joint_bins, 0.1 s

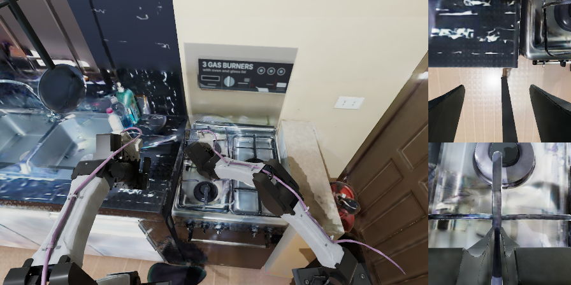R joints 45 146 116 -13 39 31, 503 63 30, 84 -4 -54, -6 -100 -1, 6. L joints 0 74 67 -49 6 9, 306 301 189, 56 -9 -82, -17 -98 -1, 75. Camera -114 51 821, 67 -3 -74, -8 -100 -3

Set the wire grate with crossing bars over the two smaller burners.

128 128 127 128 128 128 0 128 128 128 128 128 128 222
